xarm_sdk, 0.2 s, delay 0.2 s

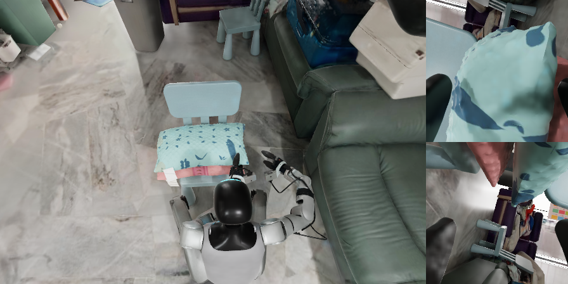R 376 -199 416, 74 63 -26, 13 24 96, 78. L 352 -71 443, 97 -24 -4, -9 -20 -98, 77. Camera -152 49 1418, 53 0 -85, -4 -100 -3
right.set_servo_cartesian([376.1, -199.3, 416.5, 104.9, 5.2, 131.9])
right.set_gripper_position(850)
left.set_servo_cartesian([351.9, -70.8, 443.2, -92.3, -12.6, -103.1])
left.set_gripper_position(843)

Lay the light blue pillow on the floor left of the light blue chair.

right.set_servo_cartesian([380.7, -200.7, 434.7, 102.1, 6.0, 131.4])
left.set_servo_cartesian([366.3, -71.9, 439.7, -93.1, -13.0, -101.8])
